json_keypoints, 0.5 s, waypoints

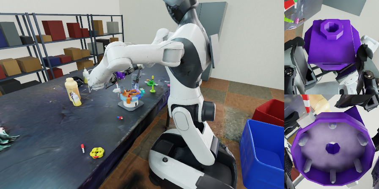R 444 144 290, 70 59 -40, -23 72 66, 111. L 450 187 293, 19 -97 -16, 30 -10 95, 65. Camera -279 985 684, 46 -75 -47, -85 -53 0
{"right": {"points": [359.9, 73.6, 337.9, 459.3, 97.4, 247.1, 429.6, 191.2, 333.8]}, "left": {"points": [427.1, 303.2, 312.2, 462.6, 182.7, 333.0, 437.3, 191.3, 252.3]}}

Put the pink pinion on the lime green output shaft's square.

{"right": {"points": [328.9, 47.5, 354.1, 428.2, 70.9, 262.9, 398.5, 165.2, 349.7]}, "left": {"points": [444.9, 288.9, 327.5, 474.4, 170.6, 328.5, 466.1, 176.3, 285.8]}}
